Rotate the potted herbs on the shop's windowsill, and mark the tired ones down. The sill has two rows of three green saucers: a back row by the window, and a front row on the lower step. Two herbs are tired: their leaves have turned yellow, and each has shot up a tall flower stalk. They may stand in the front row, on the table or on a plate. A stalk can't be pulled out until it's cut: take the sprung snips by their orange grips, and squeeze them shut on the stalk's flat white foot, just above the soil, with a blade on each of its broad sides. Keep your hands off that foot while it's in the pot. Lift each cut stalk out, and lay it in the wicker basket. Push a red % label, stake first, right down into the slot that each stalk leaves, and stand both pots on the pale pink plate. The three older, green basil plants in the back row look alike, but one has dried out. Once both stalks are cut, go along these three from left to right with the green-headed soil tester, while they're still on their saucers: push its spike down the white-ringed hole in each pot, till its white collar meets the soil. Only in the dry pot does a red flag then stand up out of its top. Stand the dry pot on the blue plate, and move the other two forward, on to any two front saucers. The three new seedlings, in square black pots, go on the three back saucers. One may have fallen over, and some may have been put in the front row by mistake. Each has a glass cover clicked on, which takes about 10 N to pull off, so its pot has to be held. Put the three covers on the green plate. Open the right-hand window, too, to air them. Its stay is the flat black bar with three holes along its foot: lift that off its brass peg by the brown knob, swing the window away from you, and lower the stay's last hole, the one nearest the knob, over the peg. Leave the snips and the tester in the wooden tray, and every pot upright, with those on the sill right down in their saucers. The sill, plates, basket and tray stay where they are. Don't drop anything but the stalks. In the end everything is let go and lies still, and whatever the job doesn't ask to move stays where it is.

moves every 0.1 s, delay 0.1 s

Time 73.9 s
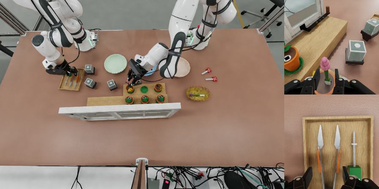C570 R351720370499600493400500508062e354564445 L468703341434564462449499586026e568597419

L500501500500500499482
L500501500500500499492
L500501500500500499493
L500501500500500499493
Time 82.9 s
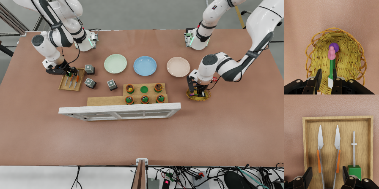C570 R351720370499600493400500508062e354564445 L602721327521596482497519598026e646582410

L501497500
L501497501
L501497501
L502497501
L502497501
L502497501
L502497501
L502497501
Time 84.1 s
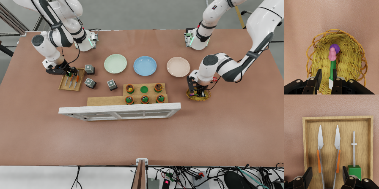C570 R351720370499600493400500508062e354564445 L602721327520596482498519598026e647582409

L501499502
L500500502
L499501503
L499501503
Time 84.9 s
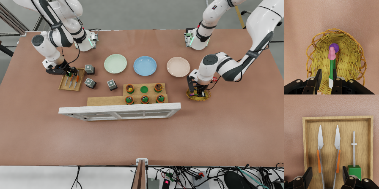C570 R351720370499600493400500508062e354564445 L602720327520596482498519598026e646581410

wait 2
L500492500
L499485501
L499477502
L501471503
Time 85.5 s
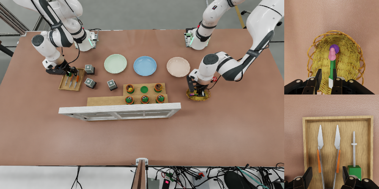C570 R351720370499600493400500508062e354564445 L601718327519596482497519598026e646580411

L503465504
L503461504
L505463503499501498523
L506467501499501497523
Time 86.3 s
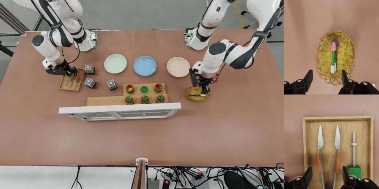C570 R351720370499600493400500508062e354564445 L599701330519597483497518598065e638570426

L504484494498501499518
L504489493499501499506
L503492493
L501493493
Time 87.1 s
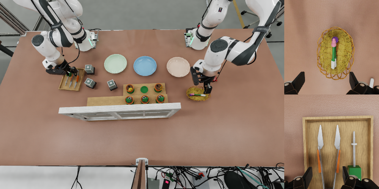C570 R351720370499600493400500508062e354564445 L601698330521596482498519598088e634568430

L499495495
L499497497
hold
hold
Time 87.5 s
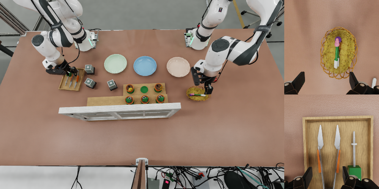C570 R351720370499600493400500508062e354564445 L601696328520596481498520598088e634568430

hold
L499501501500499500500e500500500
L496500500500497501500e500500499
L493500500499494502500e500501498
L488500499498491504500e499501496
L483500498498486505500e499502494
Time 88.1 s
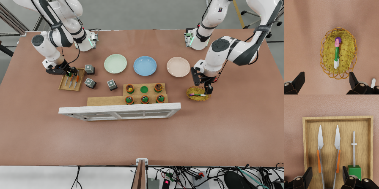C570 R351720370499600493400500508062e354564445 L600696328520596482496520598088e634568429

L478500497498483507500e498503491
L475500496498480508500e498504489
L472501496498477508500e498504487
L470502497498474509500e498505485
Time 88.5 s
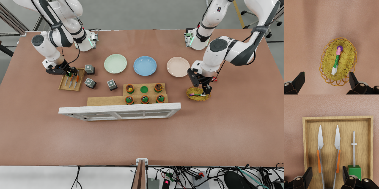C570 R351720370499600493400500508062e354564445 L594695328517597482479521596088e633569428

L466503498499472510500e498506484
L463505500500470511500e498507482
L461507501501468511500e497508480
L459509502501466511500e497509478
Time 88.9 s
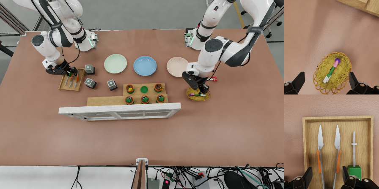C570 R351720370499600493400500508062e354564445 L584694327513598483452521585088e630569426

L457511503502465511500e496510476
L455513505503465511500e495512474
L455516506505464511500e494513473
L455518508505464511500e492513472
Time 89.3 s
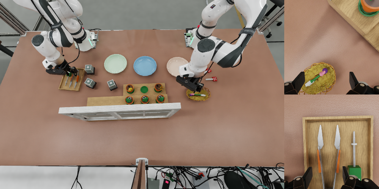C570 R351720370499600493400500508062e354564445 L571693328509599485424516563088e625570423

L455519509506463510500e490514472
L456521510506463509500e487514473
L457521511507464507500e485515473
L458522511507464506500e482515475
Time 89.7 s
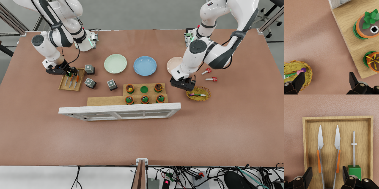C570 R351720370499600493400500508062e354564445 L557694330503599489405506532088e621572419

L459522512507465504500e481515476
L461523512507466503500e479515478
L464524513506468502500e479515479
L466524512506469502500e478514481
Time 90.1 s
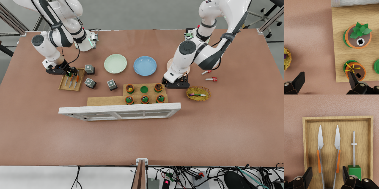C570 R351720370499600493400500508062e354564445 L544695334500600493400500498088e615574417

L470524512506471501500e479514483
L473524511506473500500e479514484
L477524511505475499500e480513486
L480523510505478499500e481513487
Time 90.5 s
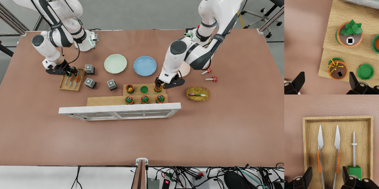C570 R351720370499600493400500508062e354564445 L533696337498600496404497471088e609575416

L484523509505481499500e483512488
L488523507504484498500e485511488
L493523505504487498500e487511488
L497523503504490497500e489510488
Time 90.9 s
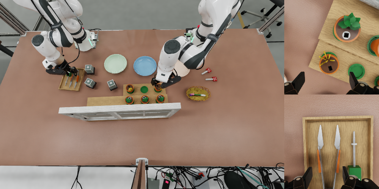C570 R351720370499600493400500508062e354564445 L526696340497600497411496455088e605576415

L501523502504493497500e492510488
L504522501503495497500
L505522501503496498500
L505522501503497498500
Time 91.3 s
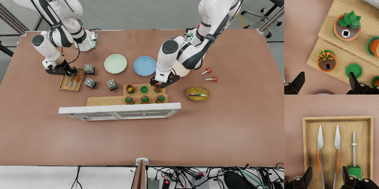C570 R351720370499600493400500508062e354564445 L525696340497600498413497451088e604577415

L505522501503497498500
L504520501502498498500
L502514501
L500507499
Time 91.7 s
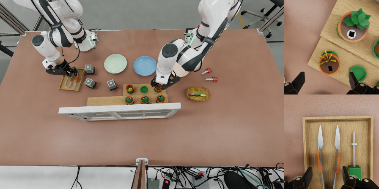C570 R351720370499600493400500508062e354564445 L526701341499600501414499448088e603578413

L499500497
L500497497
L501496497
L502497498
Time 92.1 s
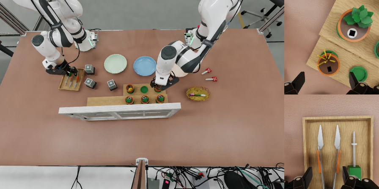C570 R351720370499600493400500508062e354564445 L525702341499600501415500448088e603579412

L503498500
L502499500
L502499501
L502499501
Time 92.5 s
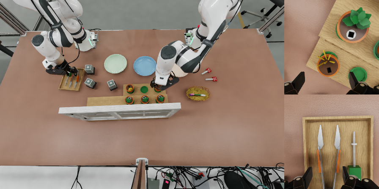C570 R351720370499600493400500508062e354564445 L526702340499600500414500448088e603579412

L502499501
L502499501
L502499501
L502499501
L502499501
L502499502
L502499501
L501500501
hold
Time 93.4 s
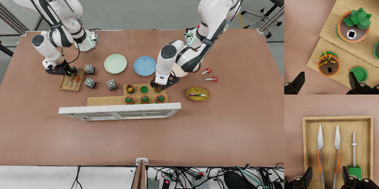C570 R351720370499600493400500508062e354564445 L526702341500600500414499449088e603579413

hold
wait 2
L499513500
L499523500
L498530500
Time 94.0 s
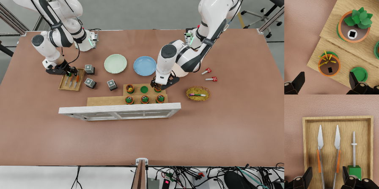C570 R351720370499600493400500508062e354564445 L526703341500600499414499448088e603579413

L496532500
L493531500
L492527499
L492520499
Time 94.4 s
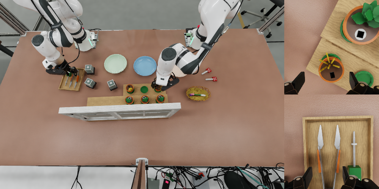C570 R351720370499600493400500508062e354564445 L527709342500600499414499448088e602580411

L492517498
L493515498
L493515497
L493517498
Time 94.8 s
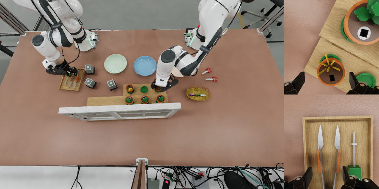C570 R351720370499600493400500508062e354564445 L527713342499600499414499448088e602582409

L493518498
L493517498
L493514498
L493511498
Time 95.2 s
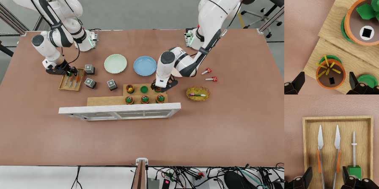C570 R351720370499600493400500508062e354564445 L527715342499600499414499448088e601583408

L493509498
L493508498
L493507498
L494505497
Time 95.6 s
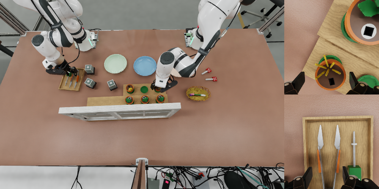C570 R351720370499600493400500508062e354564445 L527716342500600499414499448088e601583407

L496503496
L498501497
hold
hold
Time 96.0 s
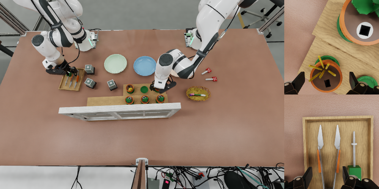C570 R351720370499600493400500508062e354564445 L525718341499600500414499448088e600585406

L502498501
L502498502
L502498502
L502498502
L502498502
L502498502
L502498502
L502498502
L502498502
L502498502
L502498501
L501498501
L501498501
hold
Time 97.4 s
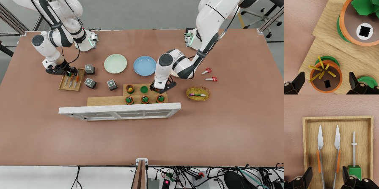C570 R351720370499600493400500508062e354564445 L525718341499600500414499448088e600585406

hold
L500500501500500500460
L500501502501500500460
L500501502501500500460
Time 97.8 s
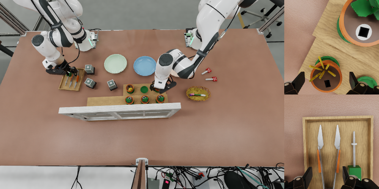C570 R351720370499600493400500508062e354564445 L525717341500600500414500448080e600585406

L500501501500500500474
L499501501500500500485
L499501501500500500485
L499501501500500500485
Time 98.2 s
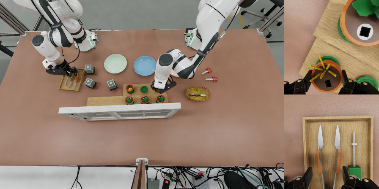C570 R351720370499600493400500508062e354564445 L525717341500600500414500449061e600584406

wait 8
L500492500
L500482500
L504480505500497500490
L508478509500495500490
L517482521500489501490
L524486532501485501490
L529490538501482502490
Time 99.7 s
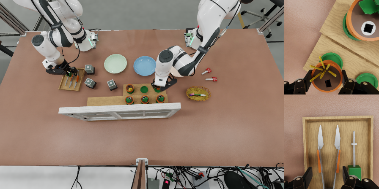C570 R351720370499600493400500508062e354564445 L527714345501600500417501444061e601581410

L531491540500481502490
L531492540499480503490
L530492539499480503490
L530491538498480503490
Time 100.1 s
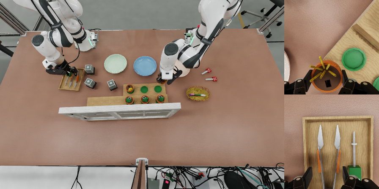C570 R351720370499600493400500508062e354564445 L536714357502600501429503430061e604575419

L529491537498480503490
L529491536498480503490
L529491536498480503490
L529491535497480502490
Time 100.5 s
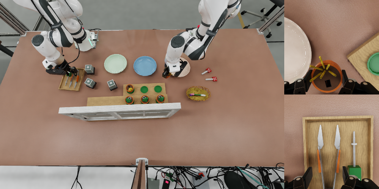C570 R351720370499600493400500508062e354564445 L545715370502600502443503418061e607570429

L528491534497480502490
L527492534497480502490
L527493534496480503490
L525494531496481503490
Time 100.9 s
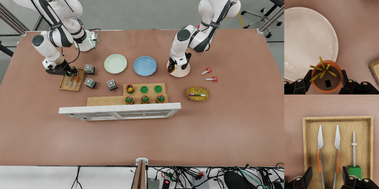C570 R351720370499600493400500508062e354564445 L554715382502600503461504408061e610566440

L517493521496486502490
L512496516496489502490
L506499511496490503490
L502500508497492503490
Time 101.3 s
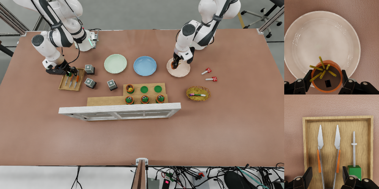C570 R351720370499600493400500508062e354564445 L561716391502600503474503403061e612564449

L498504504497495503490
L494505499497497503490
L491505496497498503490
L491505494498499503490
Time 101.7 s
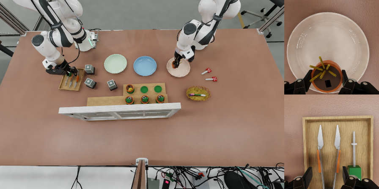C570 R351720370499600493400500508062e354564445 L564719394502600501479502402061e612564450

L491507493498499503490
L490509493
L490511493
L491510493
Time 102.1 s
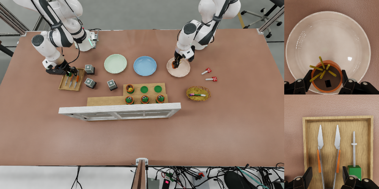C570 R351720370499600493400500508062e354564445 L564720395502600500480500402061e612565449

L491508492
L491506492
L491503491
L490502491
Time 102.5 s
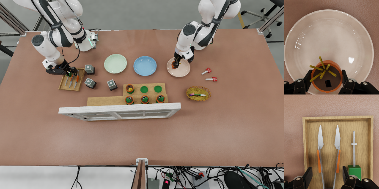C570 R351720370499600493400500508062e354564445 L564722395501600500480501402061e611565446

L490501491
L490501491
L491501492
L493501494
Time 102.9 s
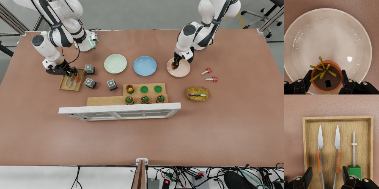C570 R351720370499600493400500508062e354564445 L563722394500600499480499402061e611565445

L495501496501500500525
L497501498501500500525
L499500500501500500525
L501499501500500500518
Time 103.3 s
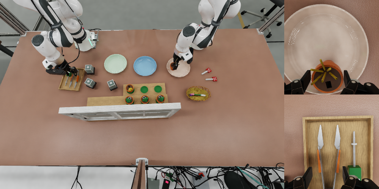C570 R351720370499600493400500508062e354564445 L561723392499600500480499402075e610565443

L502499502500500499505
L502499502
L503499502
L503499502
L503499502
L503499502
L503499501
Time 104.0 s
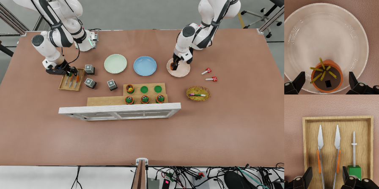C570 R351720370499600493400500508062e354564445 L561723392499600500480500402086e610566443

L502499501
L502499500
L502499500
L502498500
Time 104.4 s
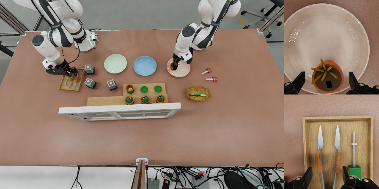C570 R351720370499600493400500508062e354564445 L561723393500600500480500402086e610566443

L501498500
L501498500
L501498499
L501498499
L501498499
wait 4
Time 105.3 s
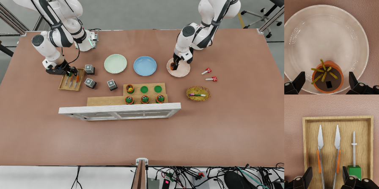C570 R351720370499600493400500508062e354564445 L561723392500600500480500402086e610565444

hold
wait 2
L499493501
L499486501
L499477500
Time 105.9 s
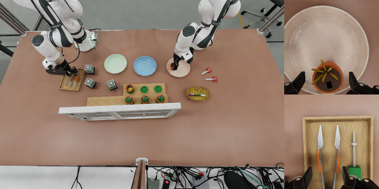C570 R351720370499600493400500508062e354564445 L562722393501600500481500402086e610565445

L497470500
L496461500
L495453500
L495463500
